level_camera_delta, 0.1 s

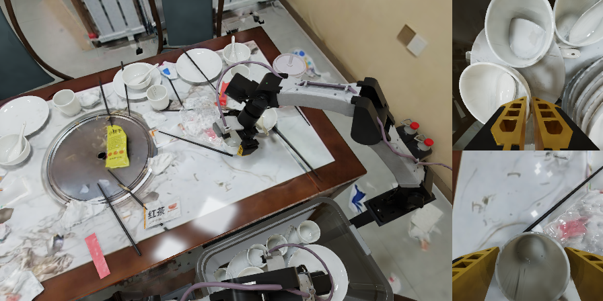R 21 742 429, -43 87 -24, -49 0 87, 92. L 136 925 14, -17 98 11, 97 16 16, 6. Camera 1100, 0 88 47, 100 0 0

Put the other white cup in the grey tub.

R500500500500500500497 L500500500500500500494
